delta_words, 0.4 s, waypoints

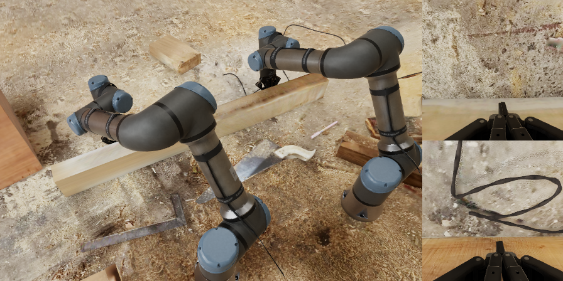R 269 1094 1199, 12 97 -22, 89 0 45, 0. L -375 1096 877, 12 97 -23, 89 0 45, 0. Camera 1147, 0 77 64, 100 0 0

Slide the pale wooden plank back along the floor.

R right 4 up 2 near 10 tipaway 0 L right 4 up 5 near 8 tipaway 0 open 1
